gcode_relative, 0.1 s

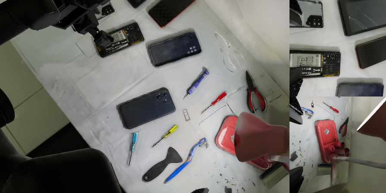R 279 -219 127, 83 14 -54, 16 -99 -1, 82. L 342 403 48, 41 -9 -91, -21 -98 0, 82. Camera 203 24 1022, 9 12 -99, 79 -62 0

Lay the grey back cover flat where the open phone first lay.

T2 G91 G1 X-5.0 Y19.5 Z-1.5 A0.3 B0.8 C1.0 S82.4
